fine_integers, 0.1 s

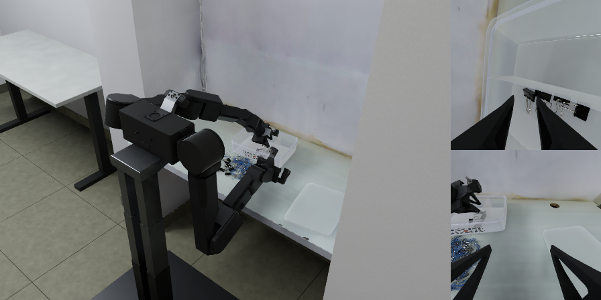R 443 -231 120, 93 0 -36, 0 -100 1, 99. L 671 -23 52, 54 -25 -80, -84 -21 -50, 38. Camera -818 -1002 1214, 63 53 -56, 65 -76 0
44346,-23147,11978,25857,57,17746,9937,67074,-2296,5210,-21375,18473,-8989,3796

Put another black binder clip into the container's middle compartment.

44346,-23146,11978,25858,57,17746,9930,65482,-2709,8177,-21368,18542,-8944,3857
